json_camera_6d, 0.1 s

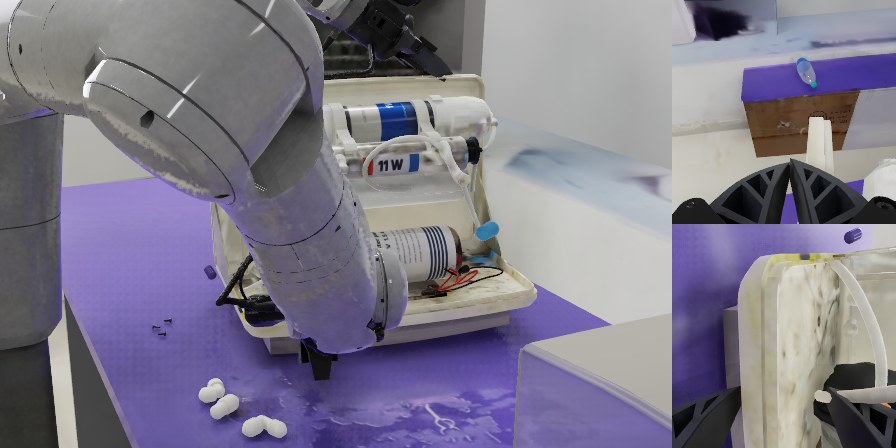R -25 106 1002, -14 19 97, -6 -98 18, 49. L 155 -209 1218, 78 49 39, 27 30 -91, 11. Camera 468, 1 -95 -31
{"right": {"position": [-0.025, 0.106, 1.002], "rotation": [-0.988, 0.035, -0.154, -0.063, -0.982, 0.178], "gripper": 0.049}, "left": {"position": [0.155, -0.209, 1.218], "rotation": [0.563, -0.819, -0.109, 0.266, 0.304, -0.915], "gripper": 0.011}}

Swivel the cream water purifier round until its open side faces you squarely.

{"right": {"position": [-0.032, 0.107, 1.003], "rotation": [-0.988, 0.018, -0.152, -0.045, -0.983, 0.178], "gripper": 0.046}, "left": {"position": [0.157, -0.204, 1.214], "rotation": [0.566, -0.816, -0.116, 0.240, 0.298, -0.924], "gripper": 0.000}}
